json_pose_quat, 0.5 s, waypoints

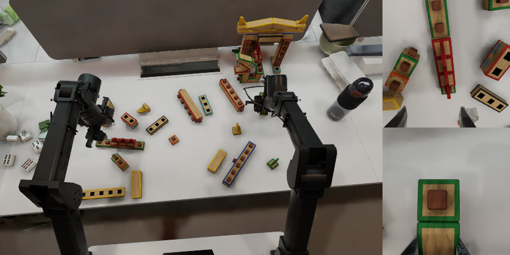R 554 -342 57, 50 -7 -86, -14 -99 0, 31. L 430 244 158, 5 -5 -100, 96 -27 6, 43. Camera 39 -28 903, 46 -1 -89, -7 -100 -2
{"right": {"position": [0.554, -0.342, 0.057], "rotation": [0.018, 0.962, -0.069, 0.262], "gripper": 0.031}, "left": {"position": [0.430, 0.244, 0.158], "rotation": [0.034, 0.798, 0.602, 0.004], "gripper": 0.043}}

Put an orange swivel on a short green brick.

{"right": {"position": [0.553, -0.342, 0.054], "rotation": [0.020, 0.964, -0.073, 0.255], "gripper": 0.044}, "left": {"position": [0.430, 0.243, 0.158], "gripper": 0.050}}
